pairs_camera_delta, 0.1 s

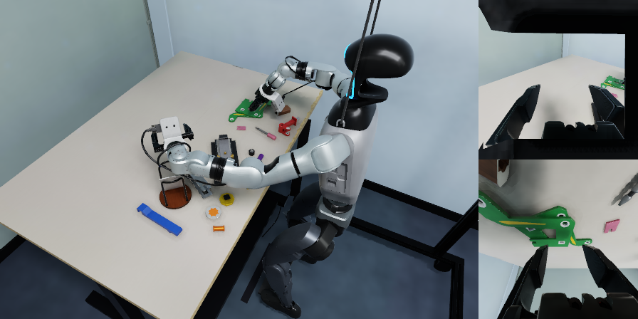R 61 -216 1290, -44 43 79, -47 64 -61, 54. L -207 -92 966, -31 -59 75, 95 -22 22, 82. Camera 843, 1 -69 -73

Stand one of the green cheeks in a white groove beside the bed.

R: position x=-1 y=-3 z=+1 rotation rx=+0.1 ry=+0.0 rz=+0.7 grip=-1
